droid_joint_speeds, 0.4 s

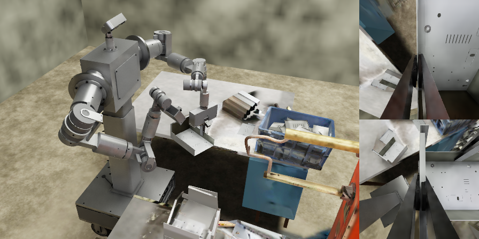R joints 143 -102 -107 -104 18 130 -7, 342 -28 334, 26 47 -84, 86 -51 -1, 2. L joints -2 106 7 -43 -95 94 -45, 470 -19 287, -1 0 -100, -51 -86 0, 2. Camera 864 -1474 1404, -28 78 -56, 94 34 0

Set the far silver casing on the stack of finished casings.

[0.03, 0.00, 0.03, -0.02, 0.01, 0.05, -0.01, 1.00, -0.02, 0.04, 0.00, 0.06, -0.02, 0.02, 0.02, 1.00]
